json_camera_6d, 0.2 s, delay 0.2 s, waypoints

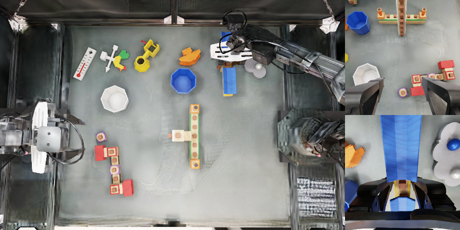R 194 -183 830, -1 9 100, 100 -1 1, 31. L -230 54 590, 57 8 81, 0 100 -9, 55. Camera 864, 1 -10 -100
{"right": {"position": [0.194, -0.183, 0.830], "rotation": [-0.009, -0.996, 0.090, 1.000, -0.008, 0.007], "gripper": 0.031}, "left": {"position": [-0.230, 0.054, 0.590], "rotation": [0.818, -0.050, -0.572, -0.004, 0.996, -0.094], "gripper": 0.055}}

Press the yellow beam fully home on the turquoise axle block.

{"right": {"position": [0.191, -0.180, 0.839], "rotation": [-0.010, -0.997, 0.081, 1.000, -0.010, 0.009], "gripper": 0.017}, "left": {"position": [-0.231, 0.054, 0.590], "rotation": [0.820, -0.053, -0.571, -0.001, 0.995, -0.095], "gripper": 0.055}}
